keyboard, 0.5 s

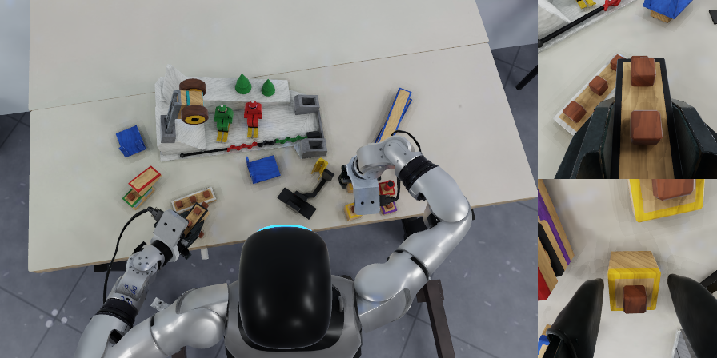R 191 984 307, 1 100 -1, -100 1 -8, 45. L -161 962 220, 49 51 71, 82 1 -57, 31. Camera 1013, 0 95 31, 100 0 0

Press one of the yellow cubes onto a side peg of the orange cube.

R> x27 L> x14
